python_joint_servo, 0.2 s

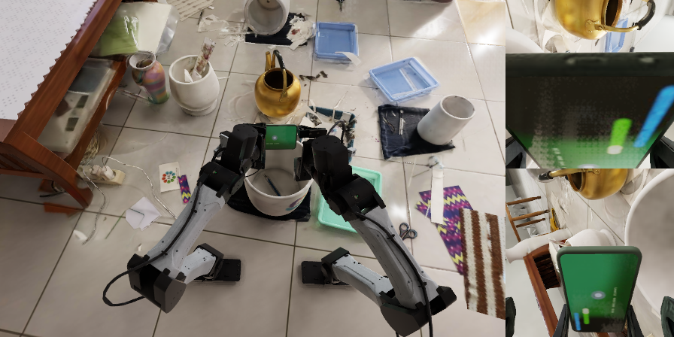R joints 32 57 69 -41 11 106, 283 -64 348, 84 29 -46, -48 1 -88, 97. L joints -28 64 66 -30 -5 -104, 323 41 314, 81 -34 -48, 51 -1 86, 80. Camera -129 41 971, 47 3 -88, 3 -100 -2
right.servo_j([0.556, 0.991, 1.212, -0.708, 0.197, 1.846])
right.gripper.move(0.097)
left.servo_j([-0.493, 1.120, 1.146, -0.530, -0.083, -1.809])
left.gripper.move(0.080)

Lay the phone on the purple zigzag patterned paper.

right.servo_j([0.588, 1.022, 1.194, -0.663, 0.165, 1.854])
right.gripper.move(0.098)
left.servo_j([-0.535, 1.144, 1.148, -0.498, -0.129, -1.835])
left.gripper.move(0.039)
